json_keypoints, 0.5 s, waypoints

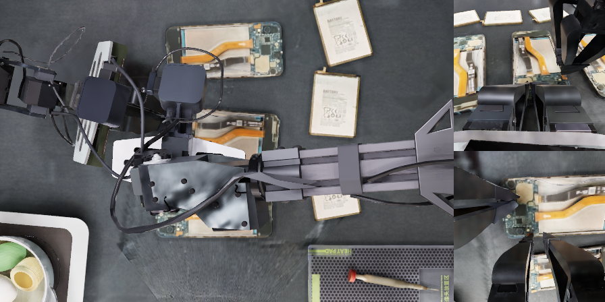R -17 46 26, 16 -5 -99, -9 -100 3, 9. L 33 73 20, -16 -87 -47, -98 19 0, 0. Camera -26 -17 865, 2 2 -100, 0 -100 -2
{"right": {"points": [-35.9, 51.5, 144.0, -16.0, 60.6, 25.2, -18.5, 31.4, 26.1]}, "left": {"points": [52.5, 176.8, 76.5, 22.9, 74.7, 19.8, 42.6, 71.0, 19.9]}}

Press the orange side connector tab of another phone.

{"right": {"points": [-34.8, 51.7, 139.0, -14.8, 59.8, 20.1, -17.5, 31.4, 21.1]}, "left": {"points": [51.8, 178.2, 73.1, 21.9, 77.5, 14.3, 41.6, 73.7, 14.2]}}
